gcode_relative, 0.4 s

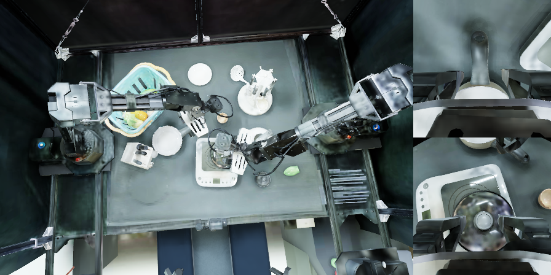R -68 -58 72, 17 48 -86, 94 -34 0, 48. L 42 76 51, -7 13 -99, -90 -43 1, 51. Camera -213 21 964, 23 -1 -97, -8 -100 -1

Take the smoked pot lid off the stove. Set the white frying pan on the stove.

T1 G91 G1 X0.0 Y-0.6 Z0.3 A0.0 B0.0 C0.0 S47.8
T2 G91 G1 X-0.6 Y2.4 Z-11.9 A0.1 B-0.2 C-0.1 S50.0
